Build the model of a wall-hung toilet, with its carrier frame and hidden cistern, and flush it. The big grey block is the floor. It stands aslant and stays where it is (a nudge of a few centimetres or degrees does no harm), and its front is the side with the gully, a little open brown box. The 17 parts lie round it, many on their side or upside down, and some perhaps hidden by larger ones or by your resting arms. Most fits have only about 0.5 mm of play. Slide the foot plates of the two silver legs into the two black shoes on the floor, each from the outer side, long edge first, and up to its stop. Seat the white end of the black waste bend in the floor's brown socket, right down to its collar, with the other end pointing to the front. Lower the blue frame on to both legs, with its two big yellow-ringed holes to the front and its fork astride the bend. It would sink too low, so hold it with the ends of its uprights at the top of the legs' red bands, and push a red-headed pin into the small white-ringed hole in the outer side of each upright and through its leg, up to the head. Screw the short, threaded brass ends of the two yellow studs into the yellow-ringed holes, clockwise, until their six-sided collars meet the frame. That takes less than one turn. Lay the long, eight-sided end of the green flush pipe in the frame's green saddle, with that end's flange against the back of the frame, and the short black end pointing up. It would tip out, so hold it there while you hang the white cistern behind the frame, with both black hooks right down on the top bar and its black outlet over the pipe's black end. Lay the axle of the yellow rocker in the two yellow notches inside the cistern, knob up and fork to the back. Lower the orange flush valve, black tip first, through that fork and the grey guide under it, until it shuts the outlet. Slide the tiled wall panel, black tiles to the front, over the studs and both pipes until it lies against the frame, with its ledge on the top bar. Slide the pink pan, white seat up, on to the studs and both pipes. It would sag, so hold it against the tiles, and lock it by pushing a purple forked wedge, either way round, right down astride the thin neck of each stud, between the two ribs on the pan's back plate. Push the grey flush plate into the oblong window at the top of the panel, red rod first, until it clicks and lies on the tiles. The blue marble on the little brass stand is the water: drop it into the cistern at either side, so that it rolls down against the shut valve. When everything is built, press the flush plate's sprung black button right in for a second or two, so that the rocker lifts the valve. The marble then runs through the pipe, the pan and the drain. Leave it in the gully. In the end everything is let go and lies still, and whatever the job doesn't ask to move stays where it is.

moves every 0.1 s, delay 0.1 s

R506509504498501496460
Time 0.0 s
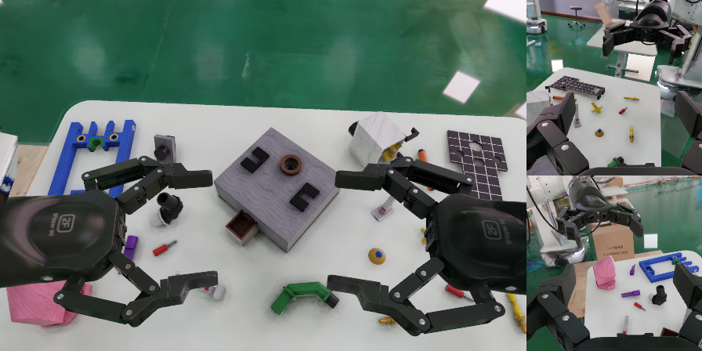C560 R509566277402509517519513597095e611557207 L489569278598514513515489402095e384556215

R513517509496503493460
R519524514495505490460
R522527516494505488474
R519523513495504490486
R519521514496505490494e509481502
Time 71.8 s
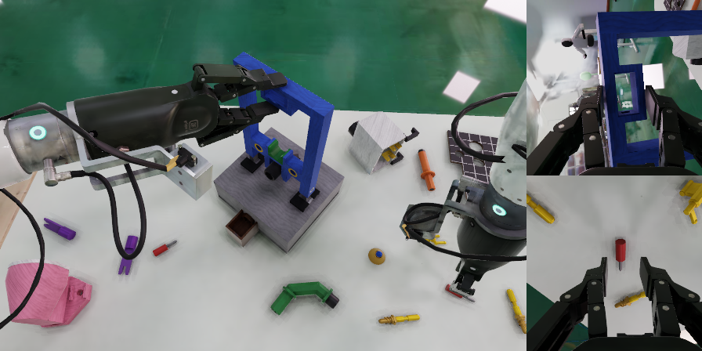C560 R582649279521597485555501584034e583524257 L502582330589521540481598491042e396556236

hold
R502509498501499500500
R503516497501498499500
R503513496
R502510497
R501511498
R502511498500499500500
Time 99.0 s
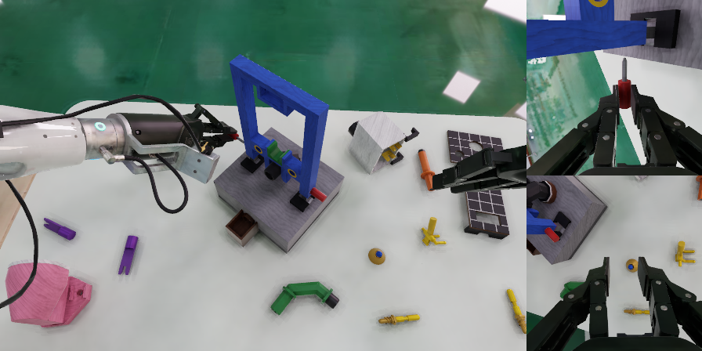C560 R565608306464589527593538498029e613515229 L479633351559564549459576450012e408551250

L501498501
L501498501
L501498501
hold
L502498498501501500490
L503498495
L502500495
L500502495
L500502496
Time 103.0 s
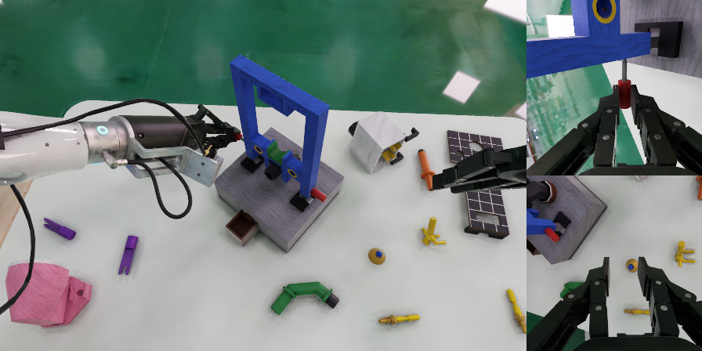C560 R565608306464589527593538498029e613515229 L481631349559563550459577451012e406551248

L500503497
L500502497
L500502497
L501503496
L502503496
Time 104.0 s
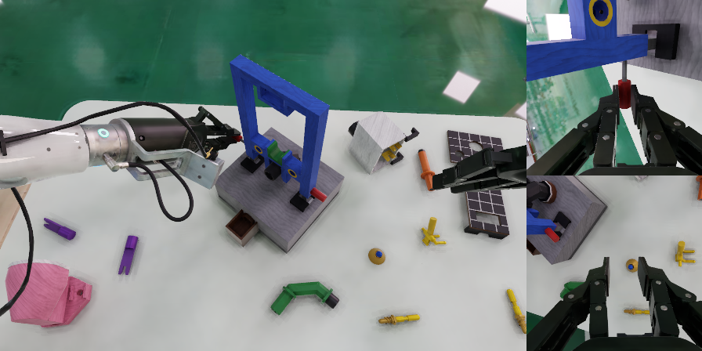C560 R565608306464589527593538498029e613515229 L481632349559563550459577451012e405552247

hold
L499503497
L499503497
L498503499
L497502501
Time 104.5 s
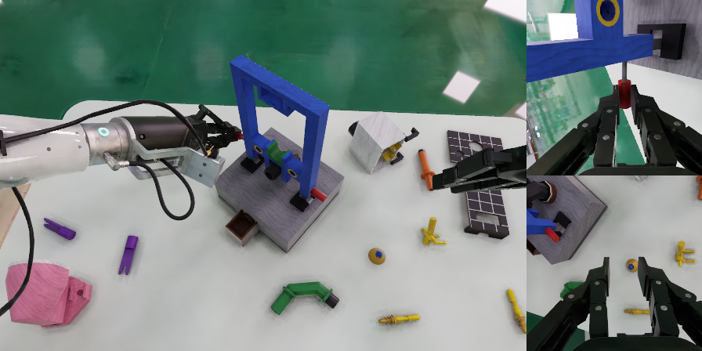C560 R565608306464589527593538498029e613515229 L481631349559563551459577452012e405552247

L498500502
L501498502
L501498502
L501498502
L501498502
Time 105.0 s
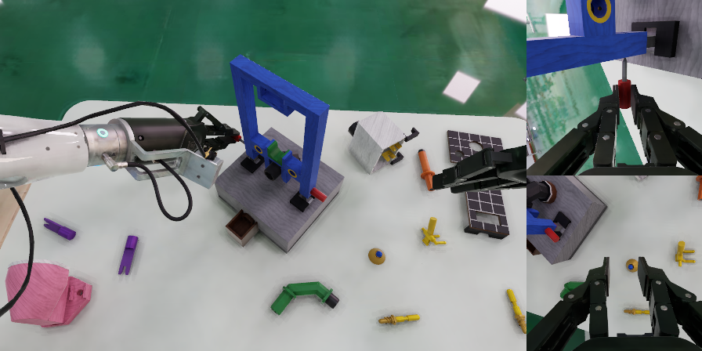C560 R565608306464589527593538498029e613515229 L481632349559564550459577451012e405552247

L501498502
L500498501
hold
hold
hold
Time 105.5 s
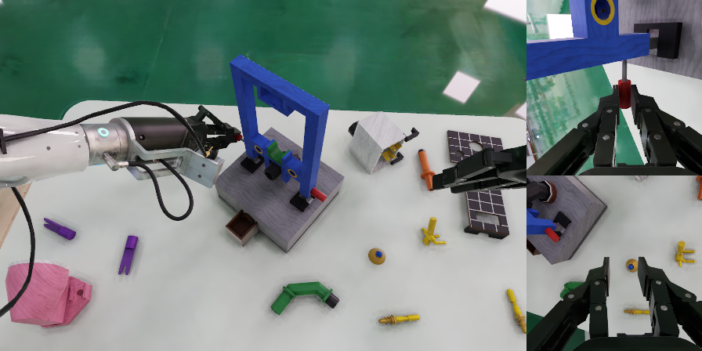C560 R565608306464589527593538498029e613515229 L481631349559563550459577452012e405552248

hold
L500501500
L500501499
L500502498
L499504497499501500490
L499504497
L501503497
L503502497
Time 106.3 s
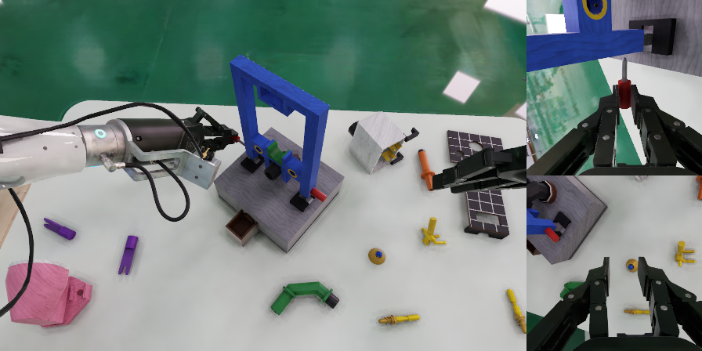C560 R565608306464589527593538498029e613515229 L480632349559564550459577451012e405552247

L502503497
L502503497
L502502497
L502502497
L502502497
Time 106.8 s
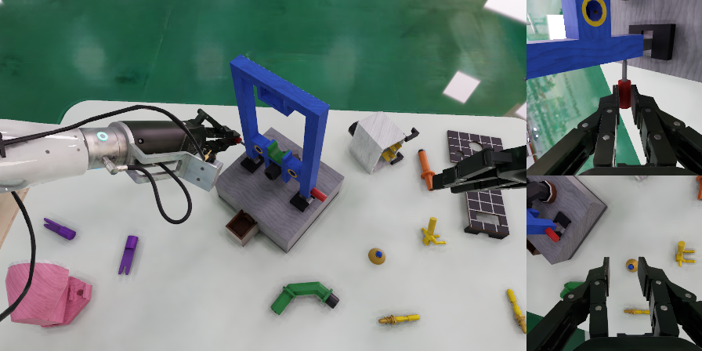C560 R565608306464589527593538498029e613515229 L481633348559563550459577451012e405552247

L503502496
L503502495
L503503495
L504503495
L505503494
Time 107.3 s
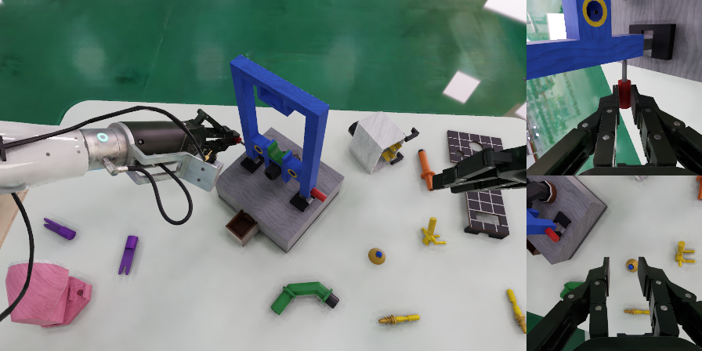C560 R565608306464589527593538498029e613515229 L481632348559563551459577451012e404552246

L506503494
L500500500500500500490
hold
hold
hold
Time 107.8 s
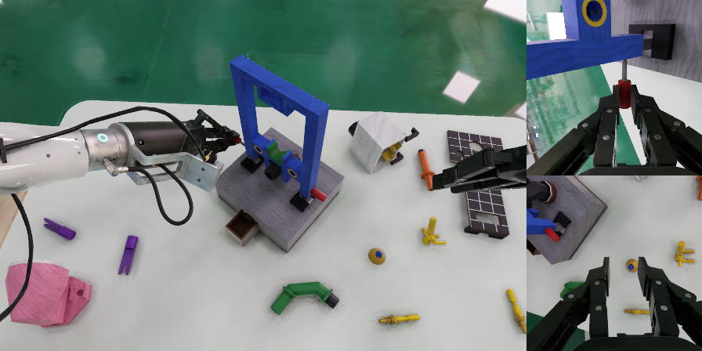C560 R565608306464589527593538498029e613515229 L481633348559563551459577451012e404552246

hold
L500500501
L498500502
L499500502
hold
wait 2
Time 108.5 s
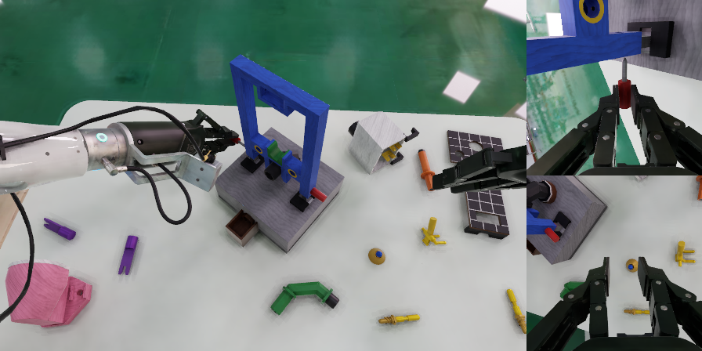C560 R565608306464589527593538498029e613515229 L480633349559563551459577451012e405553247

hold
L501498501
L502497501
L503498500
L502499499
L501501498
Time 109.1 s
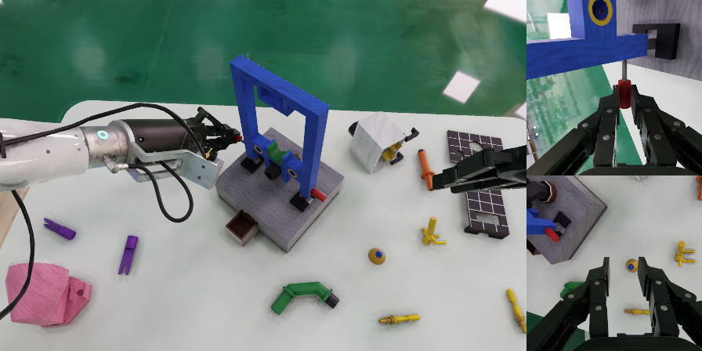C560 R565608306464589527593538498029e613515229 L481632349559563551459577451012e405552247

L500501497
L501501497
L502502497
L502502497
L502502496
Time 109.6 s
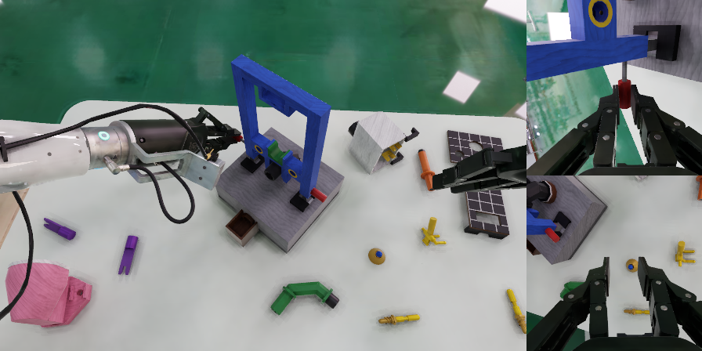C560 R565608306464589527593538498029e613515229 L481632349559563551459577452012e404552247

L503502496
L503502495
L504502495
L500500500
L500500500500500500490
